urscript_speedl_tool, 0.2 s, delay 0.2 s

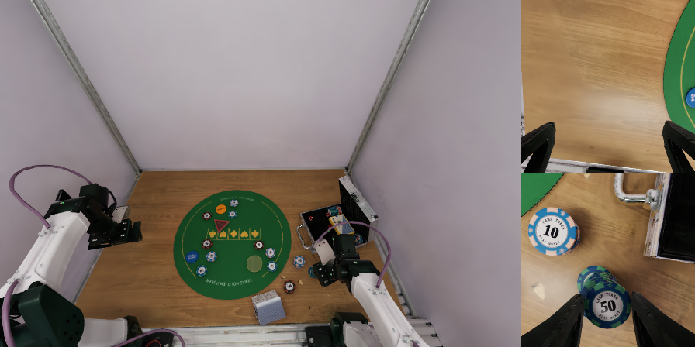R 225 773 268, -17 92 35, 91 1 42, 38. L -444 659 317, -3 99 16, 98 0 20, 88. Camera 817, 1 72 69, 100 -1 0

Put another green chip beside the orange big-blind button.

speedl(in_tool([0.073, -0.048, 0.032, 0.02, -0.01, 0.03]), a=5) # right
rq_move(153) # right
speedl(in_tool([0.000, 0.000, 0.000, 0.00, 0.00, 0.00]), a=5) # left
rq_move(0) # left
